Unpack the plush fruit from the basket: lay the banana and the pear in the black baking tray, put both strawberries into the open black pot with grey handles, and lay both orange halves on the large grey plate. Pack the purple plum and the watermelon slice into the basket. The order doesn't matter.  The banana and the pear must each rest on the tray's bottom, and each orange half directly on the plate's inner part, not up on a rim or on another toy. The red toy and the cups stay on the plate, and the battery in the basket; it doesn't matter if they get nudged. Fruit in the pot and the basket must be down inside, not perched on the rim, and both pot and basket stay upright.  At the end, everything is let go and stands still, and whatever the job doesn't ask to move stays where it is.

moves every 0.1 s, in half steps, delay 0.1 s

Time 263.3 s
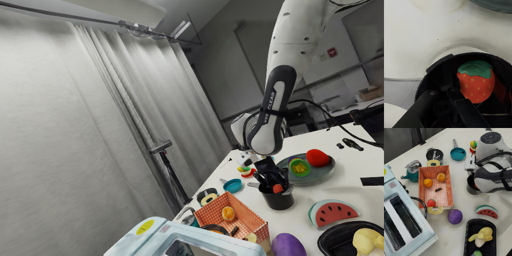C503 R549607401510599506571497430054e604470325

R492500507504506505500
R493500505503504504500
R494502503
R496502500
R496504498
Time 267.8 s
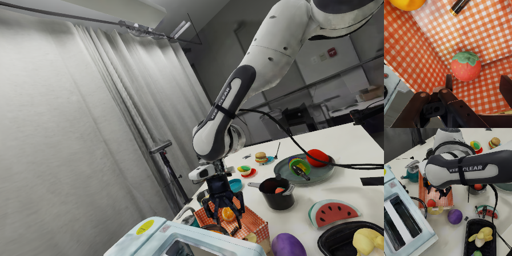C503 R489594365481595474596511473061e593479326

R495494502497492505500
R496492503497492505500
R496490503498494504500
R496490503498494504500
R499492502496496503500
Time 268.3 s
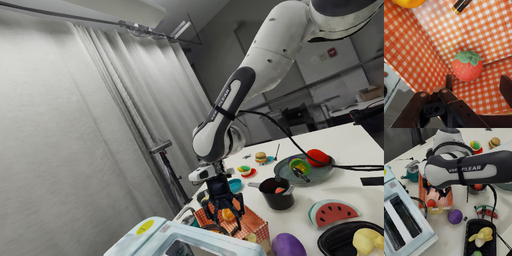C503 R488594365481594473596512474061e593480327

R502496501
hold
R504500497
R502500496
R500498496
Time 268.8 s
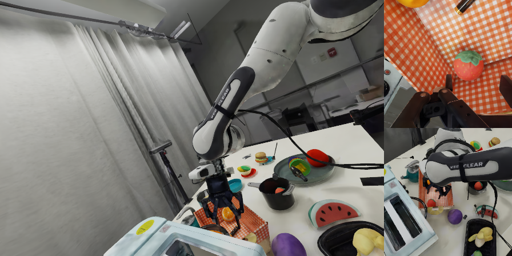C503 R488593366480594472596513476061e594480328

hold
hold
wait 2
R499508497501498498500
R497516496
R493536492501494498500
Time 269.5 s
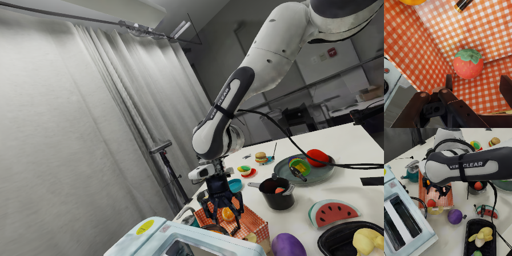C503 R488593365481594471596512476061e593481328

R489556487501492498500
R484566487503494499500
R483566489504496500500
R484560496506498501500
R486542504509498500500
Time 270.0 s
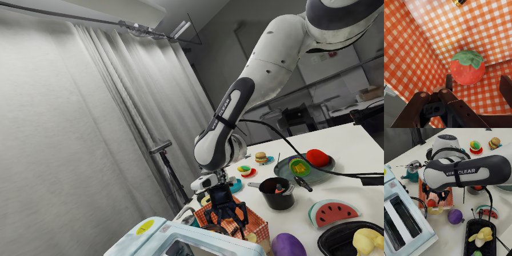C503 R487602361482593468597511478061e591485329

R487534507509498500500
R488528509509498500500
R490526510509498500500
R491528509509498500500
R491528509509500500500
